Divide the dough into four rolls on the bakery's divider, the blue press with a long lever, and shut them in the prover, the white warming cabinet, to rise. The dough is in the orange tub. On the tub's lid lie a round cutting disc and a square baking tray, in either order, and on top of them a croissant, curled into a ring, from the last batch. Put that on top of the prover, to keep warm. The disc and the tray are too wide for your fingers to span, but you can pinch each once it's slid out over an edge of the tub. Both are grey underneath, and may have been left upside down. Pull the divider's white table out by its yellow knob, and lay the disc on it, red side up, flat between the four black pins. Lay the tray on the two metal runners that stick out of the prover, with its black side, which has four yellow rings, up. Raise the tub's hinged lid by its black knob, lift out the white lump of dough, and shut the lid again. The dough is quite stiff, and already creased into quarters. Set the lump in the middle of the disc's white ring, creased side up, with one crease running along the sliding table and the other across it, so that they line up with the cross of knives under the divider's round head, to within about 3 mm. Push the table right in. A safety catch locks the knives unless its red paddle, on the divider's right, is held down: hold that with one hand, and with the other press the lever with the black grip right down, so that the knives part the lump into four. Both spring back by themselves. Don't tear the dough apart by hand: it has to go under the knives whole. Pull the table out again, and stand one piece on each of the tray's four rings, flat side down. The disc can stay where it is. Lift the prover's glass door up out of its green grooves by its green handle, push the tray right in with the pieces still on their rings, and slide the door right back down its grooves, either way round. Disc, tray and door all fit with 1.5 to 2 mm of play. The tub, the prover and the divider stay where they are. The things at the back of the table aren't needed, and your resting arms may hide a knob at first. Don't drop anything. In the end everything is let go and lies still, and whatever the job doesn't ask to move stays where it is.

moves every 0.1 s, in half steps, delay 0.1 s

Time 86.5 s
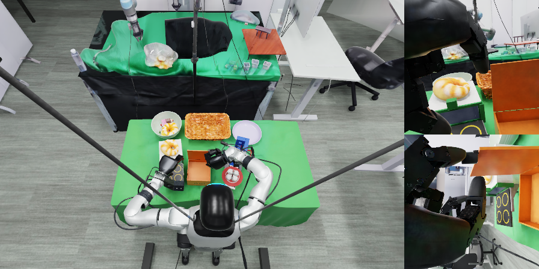C558 R512756381453537580448561440030e565713338 L470761367529590532439543433080e431728301

R490584400498504460500
R491602397496508459500e469504515
R493620392490512457500e455522523
R495634395486516462494
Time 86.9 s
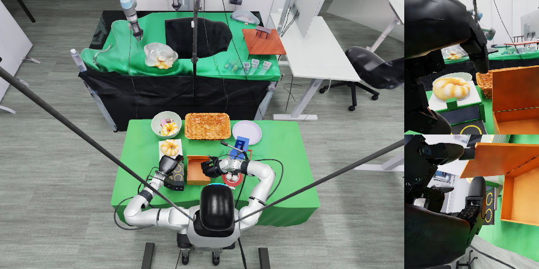C558 R511760373467534588456577453042e566709337 L470761367529590532439543433080e431728301

R500500500500500500500
R500500500500500500509
R520468539510506506512
R491526484495498498508
